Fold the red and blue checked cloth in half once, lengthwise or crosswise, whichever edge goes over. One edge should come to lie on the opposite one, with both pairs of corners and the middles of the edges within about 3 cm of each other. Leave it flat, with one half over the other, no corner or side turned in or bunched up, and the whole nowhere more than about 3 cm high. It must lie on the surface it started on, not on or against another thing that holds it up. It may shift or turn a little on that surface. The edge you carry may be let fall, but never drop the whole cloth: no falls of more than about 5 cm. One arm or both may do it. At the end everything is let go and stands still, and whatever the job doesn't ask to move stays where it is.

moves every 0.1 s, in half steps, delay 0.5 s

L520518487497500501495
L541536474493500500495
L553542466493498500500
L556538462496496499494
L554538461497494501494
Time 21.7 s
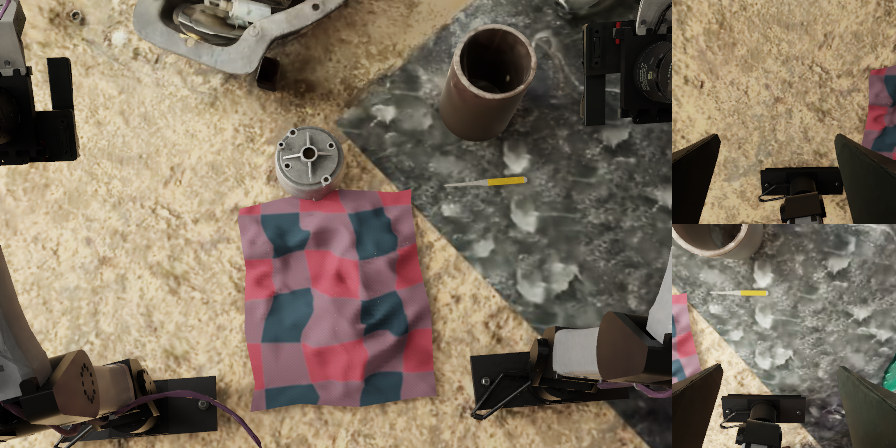C575 R577697337497589546600499507087 L416697327498588547600501504087

L553540463496492499500
L552544464494492501494
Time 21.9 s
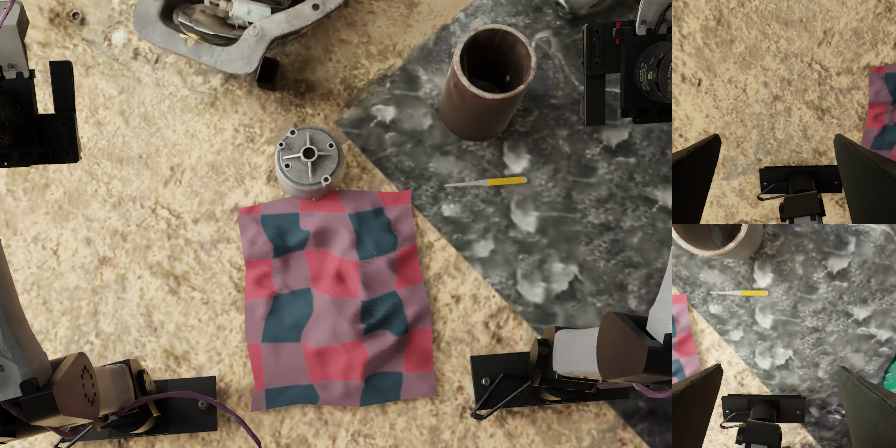C575 R577697337497589546600499507087 L417700326498589545600500503084

L551546466494490501494
L549546465494490501500
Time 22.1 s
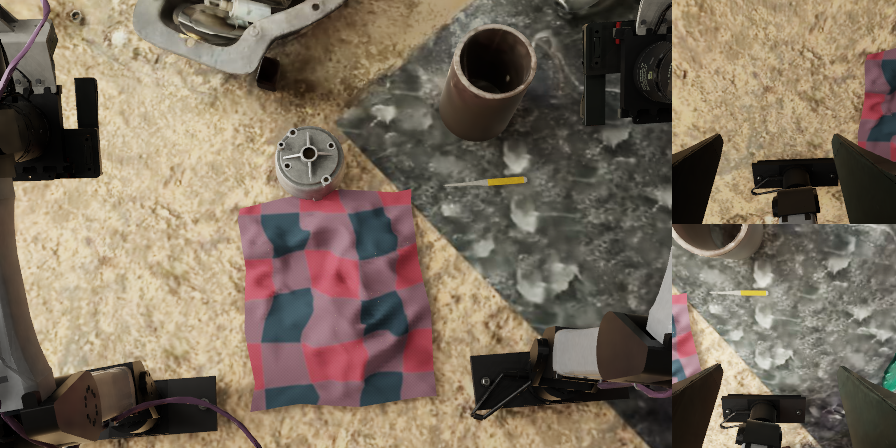C575 R577697337497589546600499507087 L422704323499591542600500502082

L548548467494490501493
L548550467494490498493
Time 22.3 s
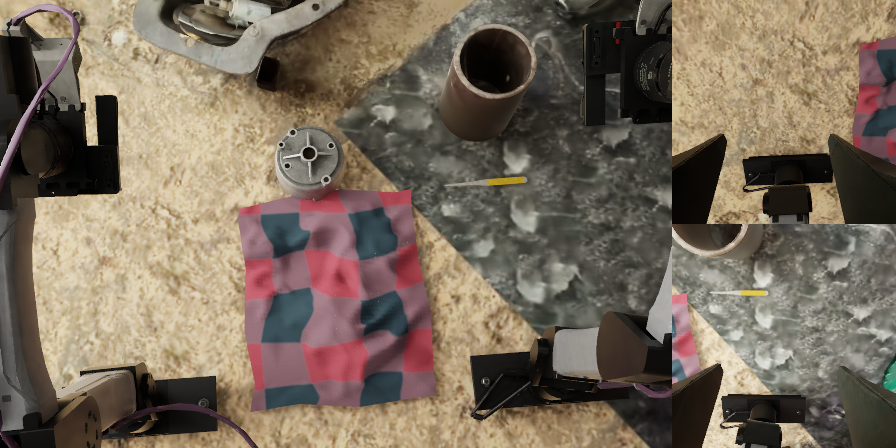C575 R577697337497589546600499507087 L427708319500592540600500501077

L547550468494490498500
L547552468493490500493
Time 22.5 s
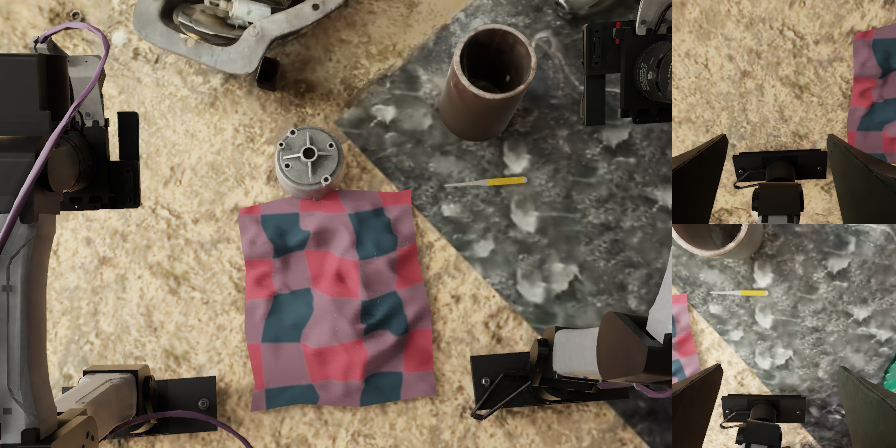C575 R577697337497589546600499507087 L432712316500593537600500501073

L548554469493490500493
L546554473493490500500
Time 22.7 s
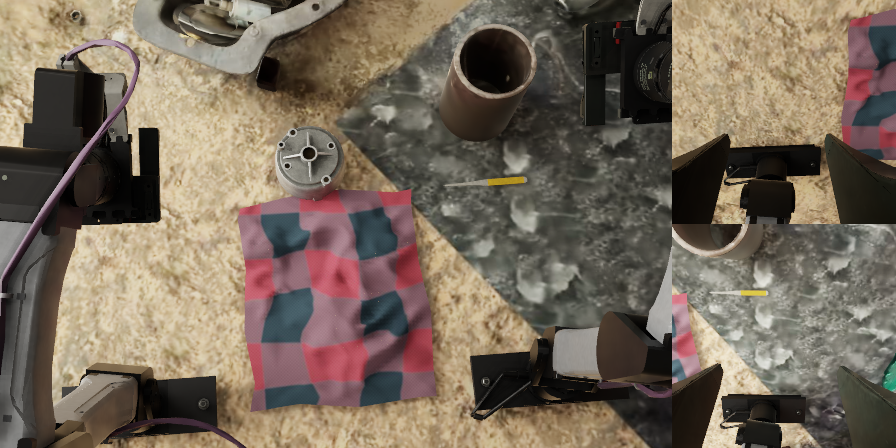C575 R577697337497589546600499507087 L437717313499594534600500501071

L545556472493488500492
L545558472493488500492
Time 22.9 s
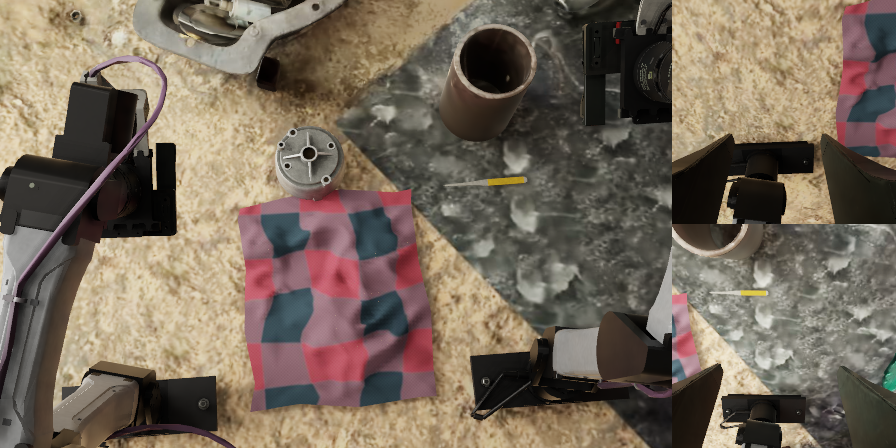C575 R577697337497589546600499507087 L441722310499595531600500501065

L542560472491490499500
L541564474491490499492
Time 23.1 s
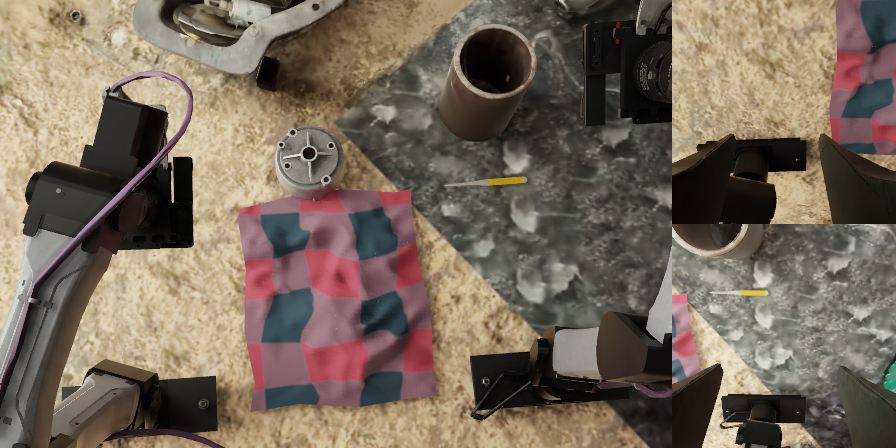C575 R577697337497589546600499507087 L445727307499596527600500502061

L541568474488490500492
L541568474486492500495
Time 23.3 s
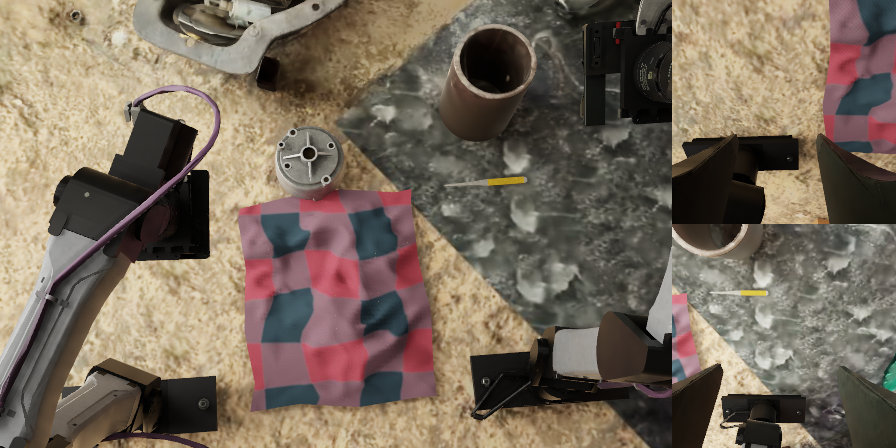C575 R577697337497589546600499507087 L449732304499597524600500502057

L539572473484492499500
L539574473482492498500
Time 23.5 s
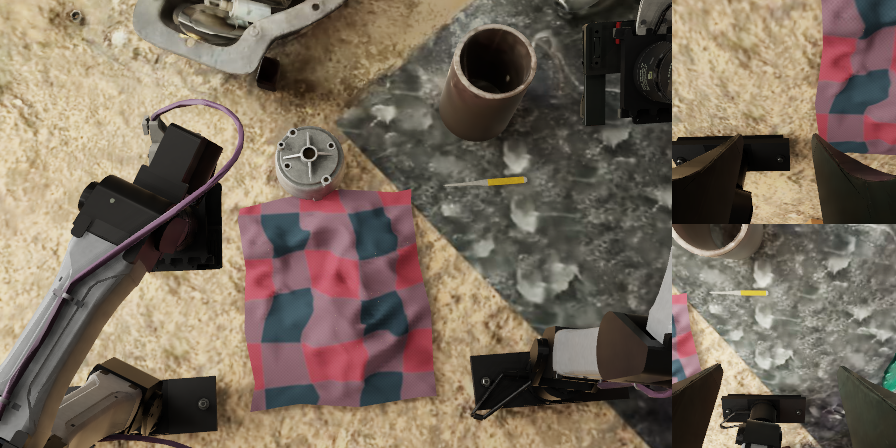C575 R577697337497589546600499507087 L453737301499598522600500503052

L535570472483494496500
L527548477486494496500
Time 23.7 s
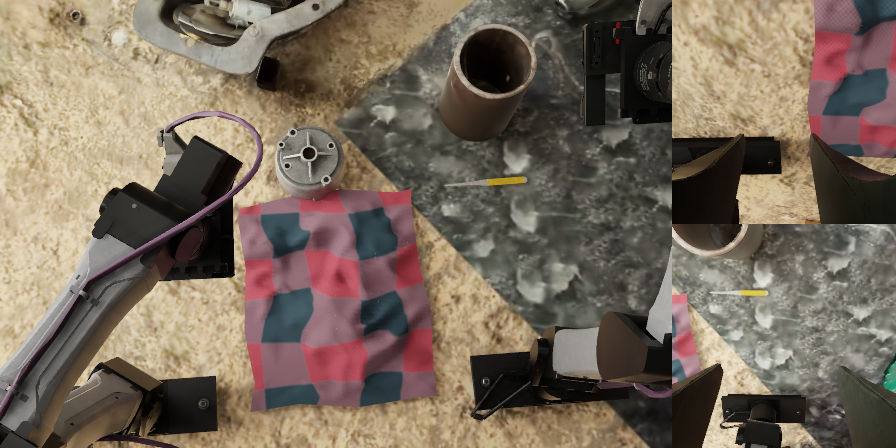C575 R577697337497589546600499507087 L457742299499598519600500504046

L522540481488496497500
L521536485489496495500
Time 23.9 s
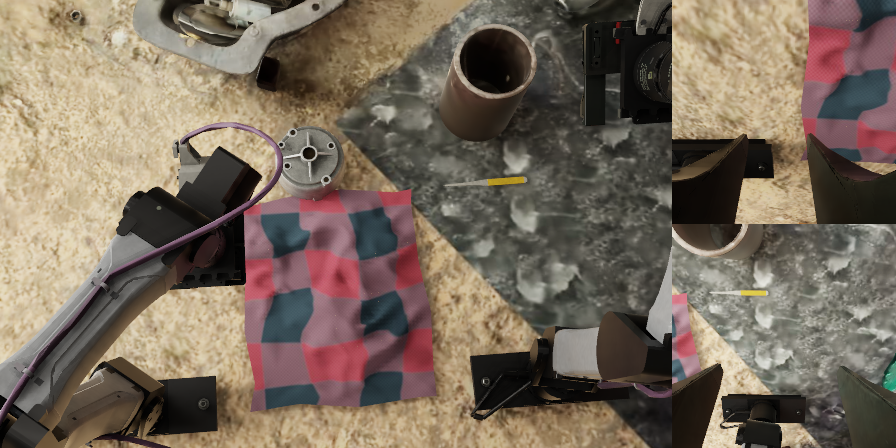C575 R577697337497589546600499507087 L459748298498599516600501505044

L517538485488498497500
L515534484489498498500
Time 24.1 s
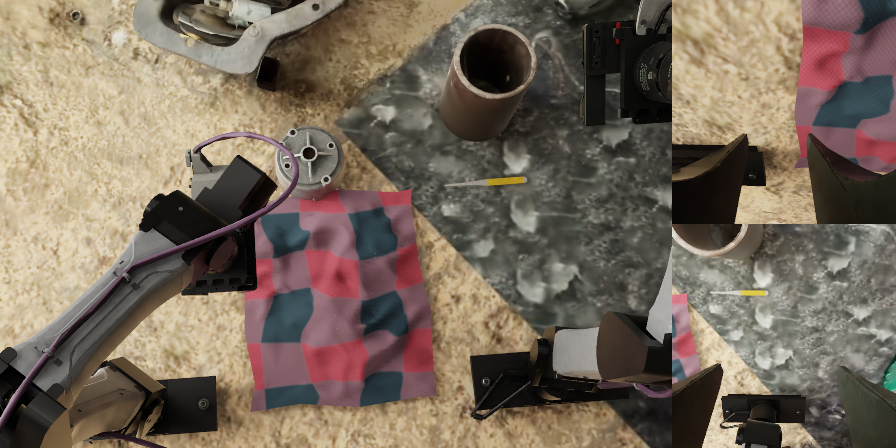C575 R577697337497589546600499507087 L462754296497599512600502506044

L513528487492500497500
L513524487493500496500
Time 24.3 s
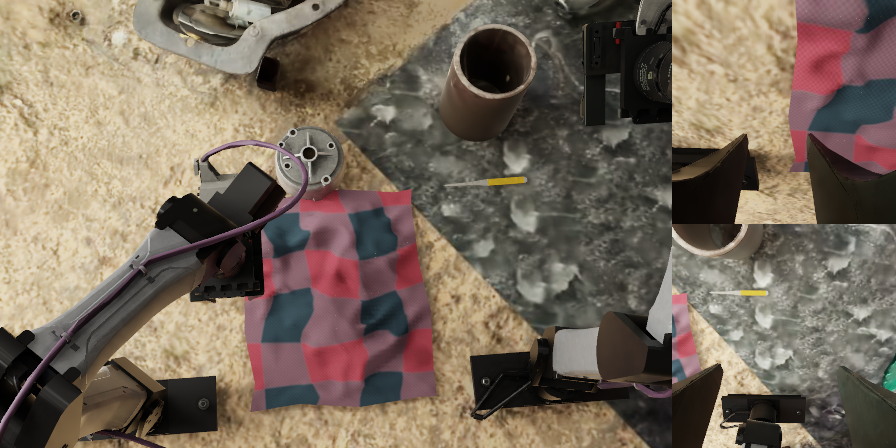C575 R577697337497589546600499507087 L463758295497600508600502507044

L512520489493500496500
L512520489492500497500
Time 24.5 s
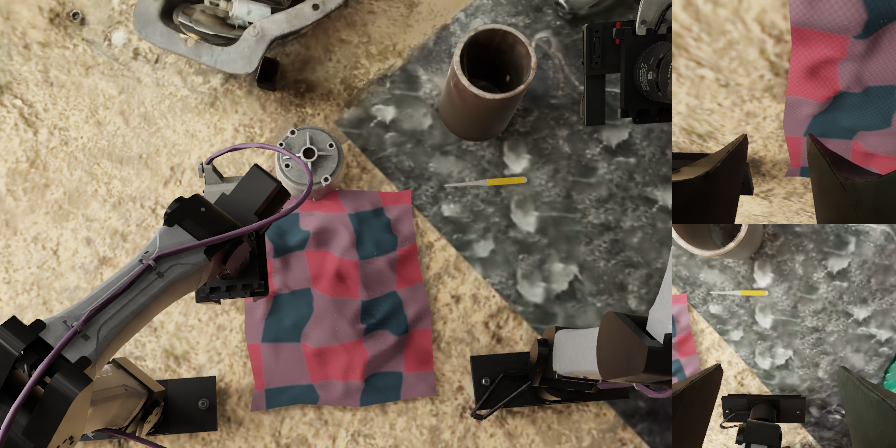C575 R577697337497589546600499507087 L464761294497600506600502508044

L512520489492500497500
L510518488494500498500
